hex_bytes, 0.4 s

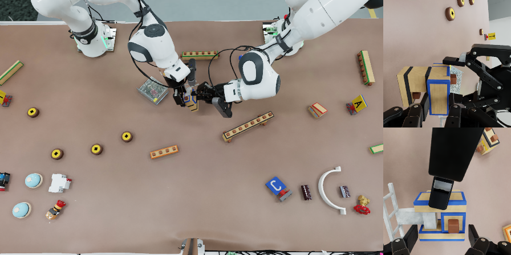R -54 921 483, 24 95 -22, -3 -22 -97, 76. L 2 901 488, -84 52 17, -48 -85 20, 31. Camera 1038, -2 94 35, 100 2 0

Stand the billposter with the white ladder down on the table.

81180D80A8008008002F1800800800800800800FEF
